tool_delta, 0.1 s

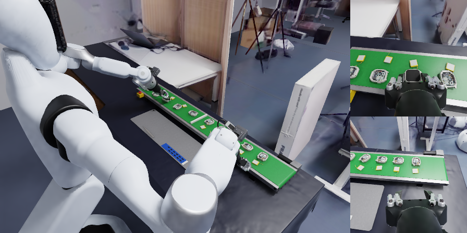R 272 726 685, 43 79 44, 71 0 -71, 66. L -50 776 1297, 43 77 47, 74 1 -67, 48. Camera 854, 0 58 82, 100 -1 0

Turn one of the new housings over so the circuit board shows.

R500500500500500500501 L514500489500501499485
